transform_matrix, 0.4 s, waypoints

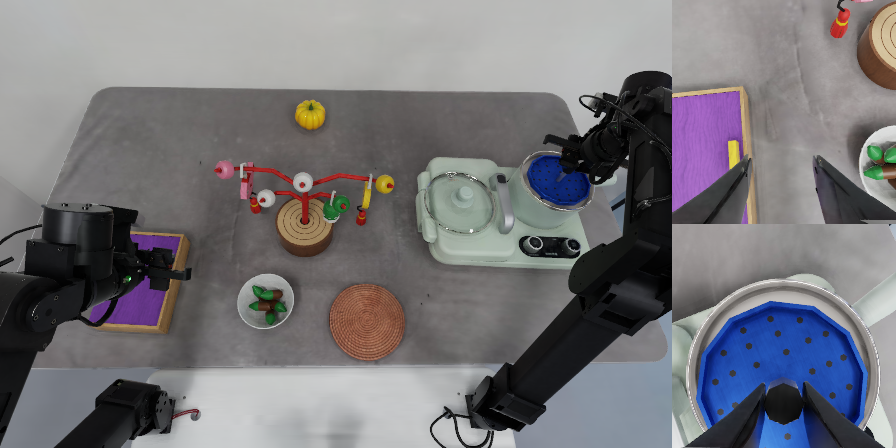R 437 -500 197, 34 -17 -93, -42 -91 1, 22. L 223 267 222, 55 -8 -83, -15 -99 0, 34. Camera 0 6 770, 46 -4 -89, -1 -100 4
right matrix: 0.843 -0.416 0.340 0.437 -0.382 -0.909 -0.166 -0.500 0.378 0.010 -0.926 0.197; gripper: 0.022
left matrix: 0.821 -0.148 0.551 0.223 -0.123 -0.989 -0.082 0.267 0.557 0.000 -0.830 0.222; gripper: 0.034

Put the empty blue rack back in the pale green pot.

right matrix: 0.832 -0.416 0.367 0.441 -0.378 -0.909 -0.174 -0.503 0.406 0.006 -0.914 0.154; gripper: 0.000
left matrix: 0.815 -0.154 0.559 0.225 -0.126 -0.988 -0.088 0.266 0.565 0.001 -0.825 0.224
